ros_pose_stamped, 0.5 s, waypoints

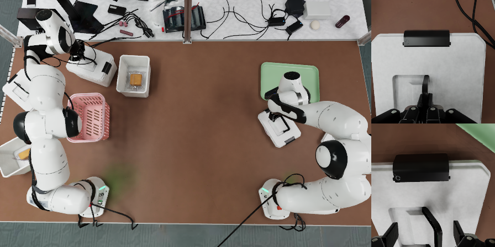R 428 -565 69, -35 -20 -91, 48 -88 1, 77. L 752 597 177, 0 1 -100, 94 -34 -1, 8. Camera 142 -3 1302, 19 0 -98, 1 -100 0
right_pose: {position: {x: 0.4277, y: -0.5655, z: 0.0693}, orientation: {x: 0.948, y: 0.242, z: -0.199, w: 0.054}}
right_gripper: {position: 0.0768}
left_pose: {position: {x: 0.7516, y: 0.5967, z: 0.1767}, orientation: {x: -0.820, y: -0.573, z: -0.001, w: 0.005}}
left_gripper: {position: 0.0079}

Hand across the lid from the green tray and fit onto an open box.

right_pose: {position: {x: 0.4260, y: -0.5660, z: 0.0700}, orientation: {x: 0.948, y: 0.242, z: -0.202, w: 0.053}}
right_gripper: {position: 0.0769}
left_pose: {position: {x: 0.7513, y: 0.5977, z: 0.1754}, orientation: {x: -0.819, y: -0.574, z: -0.001, w: 0.005}}
left_gripper: {position: 0.0005}
